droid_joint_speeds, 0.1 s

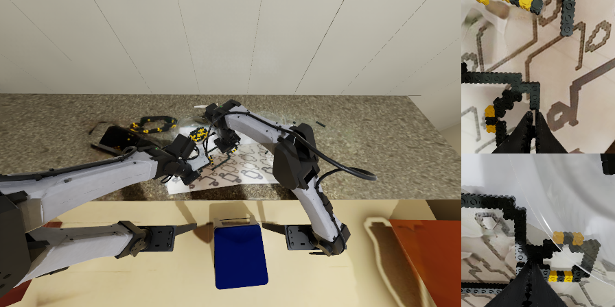R joints 41 145 127 -73 0 5, 361 11 19, -1 -1 -100, 59 -81 0, 0. L joints -29 91 44 -30 5 23, 242 155 14, 13 -19 -97, -81 -59 1, 6. Camera 68 6 573, 44 -1 -90, -1 -100 1

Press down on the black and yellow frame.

[0.00, 0.00, 0.00, 0.00, 0.00, 0.00, 1.00, 0.06, 0.03, 0.02, 0.00, 0.01, 0.06, 0.95]
